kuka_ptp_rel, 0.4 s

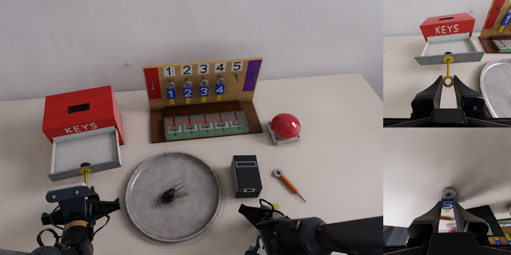R joints 46 97 -29 -53 38 -47, 216 -205 16, 40 -28 -87, 58 82 0, 27. L joints -33 100 -15 -47 -51 13, 318 256 74, 85 15 -51, 13 -99 -7, 25. Camera 14 24 698, 61 -7 -79, -12 -99 0

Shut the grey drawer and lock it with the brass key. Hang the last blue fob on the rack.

R: PTP_REL {A1 0.65, A2 -8.10, A3 -2.90, A4 8.55, A5 6.44, A6 -13.46}
R: GRIP(0.0)
L: PTP_REL {A1 9.69, A2 -3.40, A3 -12.49, A4 -9.71, A5 20.29, A6 20.94}
L: GRIP(0.0)
